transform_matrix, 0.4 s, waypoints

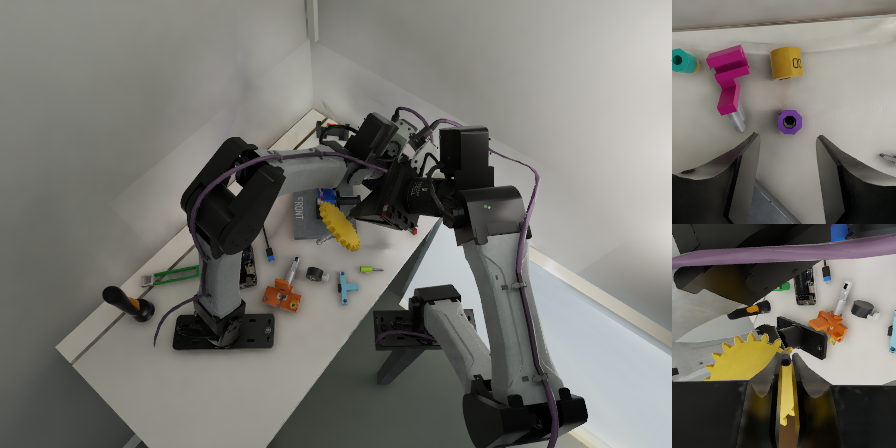R 138 -61 257, 44 71 -55, -2 -60 -80, 8. L 336 -130 64, 52 -48 -71, -69 -72 -2, 46. Camera -192 -8 837, 47 -2 -88, -2 -100 1
right matrix: 0.900 -0.022 0.436 0.138 -0.359 -0.604 0.711 -0.061 0.247 -0.797 -0.552 0.257; gripper: 0.008
left matrix: 0.501 -0.693 0.517 0.336 -0.500 -0.720 -0.481 -0.130 0.706 -0.017 -0.708 0.064; gripper: 0.046

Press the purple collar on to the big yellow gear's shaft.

right matrix: 0.901 -0.030 0.432 0.138 -0.360 -0.606 0.709 -0.061 0.240 -0.795 -0.557 0.256; gripper: 0.000
left matrix: 0.501 -0.695 0.516 0.339 -0.499 -0.719 -0.484 -0.133 0.707 -0.015 -0.707 0.052
